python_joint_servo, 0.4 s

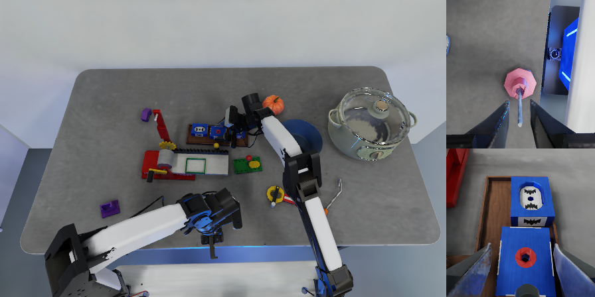R joints 20 156 137 -40 -46 -53, 541 7 23, 9 79 -61, 99 -11 0, 56. L joints -61 92 68 -56 0 26, 161 22 94, 3 -15 -99, -100 -8 -1, 19. Camera -2 3 914, 47 -1 -88, -3 -100 0
right.servo_j([0.344, 2.716, 2.384, -0.703, -0.797, -0.930])
right.gripper.move(0.056)
left.servo_j([-1.056, 1.607, 1.195, -0.981, -0.007, 0.445])
left.gripper.move(0.019)

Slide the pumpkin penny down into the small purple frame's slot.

right.servo_j([0.326, 2.635, 2.402, -0.821, -0.802, -0.956])
right.gripper.move(0.057)
left.servo_j([-1.064, 1.583, 1.309, -1.114, -0.007, 0.443])
left.gripper.move(0.020)
